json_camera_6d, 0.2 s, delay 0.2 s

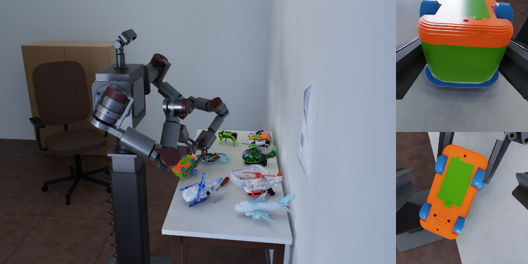R -59 101 1889, 22 62 75, 92 14 -38, 83. L -41 164 1952, -53 77 -35, -75 -23 62, 62. Camera 879, 0 -94 -34
{"right": {"position": [-0.059, 0.101, 1.889], "rotation": [0.337, -0.769, 0.542, 0.916, 0.136, -0.377], "gripper": 0.083}, "left": {"position": [-0.041, 0.164, 1.952], "rotation": [-0.400, -0.591, -0.700, -0.749, -0.230, 0.622], "gripper": 0.062}}

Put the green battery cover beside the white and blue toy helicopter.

{"right": {"position": [-0.050, 0.103, 1.889], "rotation": [0.327, -0.757, 0.565, 0.923, 0.126, -0.365], "gripper": 0.076}, "left": {"position": [-0.038, 0.159, 1.951], "rotation": [-0.389, -0.587, -0.710, -0.765, -0.224, 0.604], "gripper": 0.040}}
